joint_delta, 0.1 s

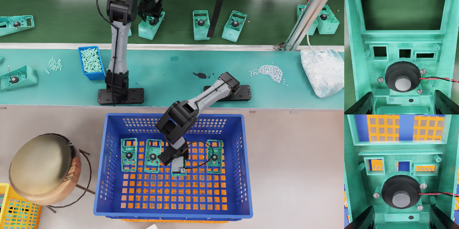R joints 132 163 65 7 0 -49, -192 -12 -292, 2 -1 -100, -1 100 -1, 52. L joints -18 129 102 -65 0 2, 403 102 34, -3 1 -100, -34 -94 0, 58. Camera -547 -3 1057, 40 1 -92, -2 -100 -2

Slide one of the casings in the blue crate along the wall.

R500500500500500500518 L501406496451503506512
